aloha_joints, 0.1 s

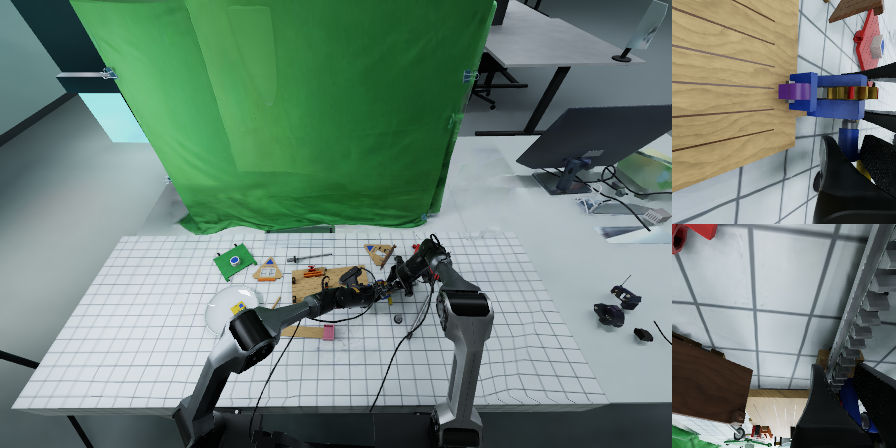R joints -1 124 -87 24 58 67, 412 -217 32, -3 42 -91, -99 -13 -3, 28. L joints -48 127 -88 -48 11 -20, 360 -163 55, 36 -66 -66, 10 -68 73, 26. Camera -58 -43 899, 65 2 -76, 2 -100 -1
[-0.846, 2.220, -1.534, -0.831, 0.184, -0.346, 0.26, -0.023, 2.172, -1.520, 0.426, 1.004, 1.161, 0.28]

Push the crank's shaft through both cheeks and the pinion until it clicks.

[-0.845, 2.203, -1.528, -0.822, 0.188, -0.349, 0.26, -0.019, 2.190, -1.529, 0.411, 1.022, 1.171, 0.28]
